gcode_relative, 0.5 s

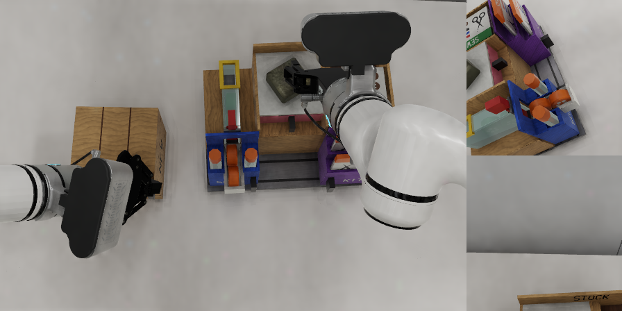R 492 -88 192, 62 9 -78, 10 -99 -4, 61. L 347 125 121, 25 -51 -82, -90 20 -40, 0. Camera 165 10 905, 28 1 -96, 5 -100 0

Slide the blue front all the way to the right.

T1 G91 G1 X0.0 Y0.0 Z0.0 A0.0 B0.0 C0.0 S61.9
T2 G91 G1 X-6.1 Y-17.7 Z19.9 A-0.7 B0.4 C3.0 S0.0
